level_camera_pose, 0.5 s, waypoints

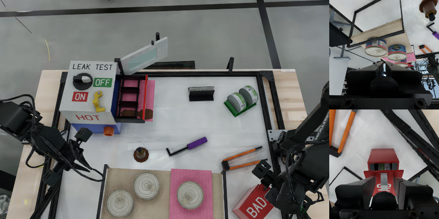R 345 886 120, -10 98 -14, 70 -3 -71, 31. L -236 767 172, 60 71 -36, 49 2 87, 0. Camera 1034, -1 90 43, 100 1 0
R586721280490598486570497429031 L441692293560571464549502587000

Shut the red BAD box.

R587725280490599486570497429030
